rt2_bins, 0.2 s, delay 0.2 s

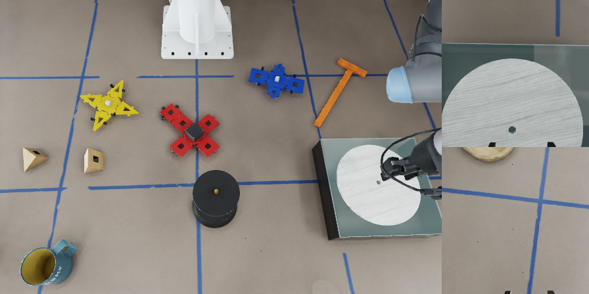R 468 -780 209, -3 0 -100, 11 -99 0, 40. L 648 480 175, 0 0 -100, -2 -100 0, 56. Camera 846 8 819, -41 7 -91, 5 100 5

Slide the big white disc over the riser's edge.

0 128 128 128 128 128 128 140 149 129 108 128 128 128 93
